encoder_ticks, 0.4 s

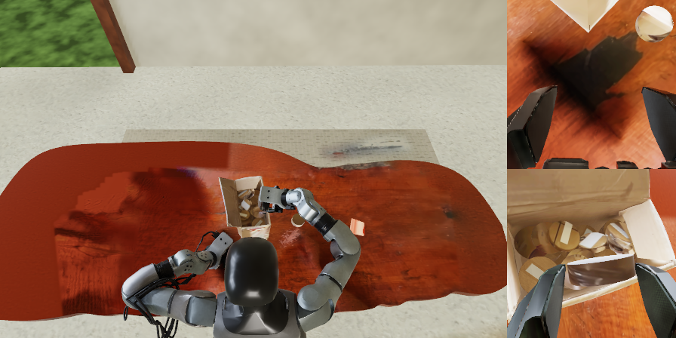R joints -86 -52 52 6 36 32 49, 367 -19 203, 31 67 -68, 95 -13 30, 50. L joints -36 86 -35 -46 -95 44 24, 213 111 95, 43 -38 -82, -66 -75 0, 66. Camera -127 -7 1117, 57 2 -82, 2 -100 -2
1075,1456,2642,2116,2457,2412,2603,50,1637,3031,1645,1530,964,2553,2325,66

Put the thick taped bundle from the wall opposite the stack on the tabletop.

1156,1386,2593,2098,2501,2325,2626,39,1637,3031,1645,1530,964,2553,2325,66
